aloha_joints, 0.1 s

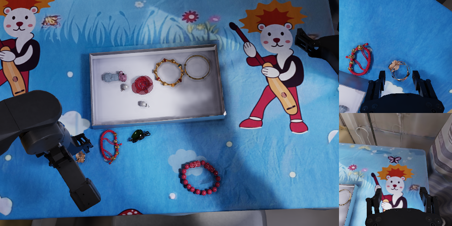R joints -5 20 -1 -124 26 60 -10, 476 -239 213, 82 8 -56, 12 -99 3, 72. L joints -88 61 130 -113 21 -3 -53, 284 261 40, 0 -1 -100, -48 88 -1, 49. Camera 115 59 906, 29 -1 -96, -3 -100 0
[-1.541, 1.061, 2.265, -1.966, 0.363, -0.045, -0.929, 0.68, -0.092, 0.341, -0.016, -2.171, 0.450, 1.055, -0.170, 1.00]

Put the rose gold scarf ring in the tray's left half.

[-1.470, 1.055, 2.219, -1.940, 0.387, -0.046, -0.930, 0.67, -0.092, 0.341, -0.016, -2.171, 0.450, 1.055, -0.170, 1.00]
